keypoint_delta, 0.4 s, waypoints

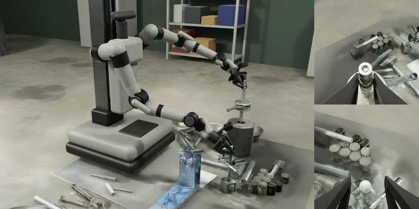R 361 721 1333, 81 56 -18, -22 0 -98, 44. L 507 524 1740, 30 53 -79, -93 -1 -36, 19. Base. Camera 947, 0 34 94, 100 0 0

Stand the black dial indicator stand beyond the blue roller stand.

R507498499503498505501498496 L498550501518503508482503494 B500500500
